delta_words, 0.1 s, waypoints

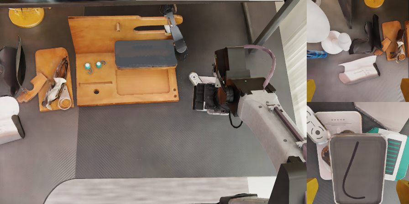R 264 805 302, 13 95 29, 99 -12 -6, 86. L -335 555 260, -2 88 47, 100 -1 6, 94. Camera 870, 11 94 34, 99 -11 0

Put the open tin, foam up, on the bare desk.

R right 2 down 11 near 3 tipaway 1 ccw 1 close 1
